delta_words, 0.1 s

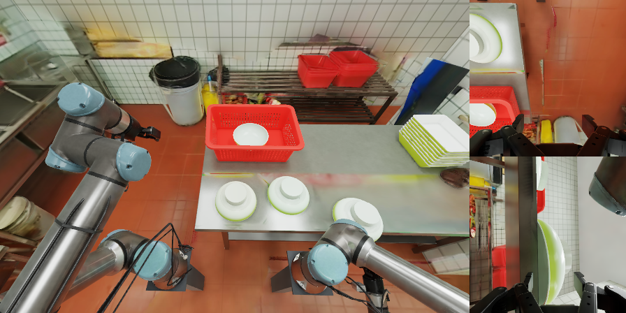R 615 935 195, 0 -43 91, 0 -91 -43, 65. L -344 501 494, 0 88 47, -100 -1 2, 88. Camera 932, 0 78 63, 100 1 0

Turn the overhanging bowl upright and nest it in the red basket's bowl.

R up 23 away 32 tipaway 0 open 1
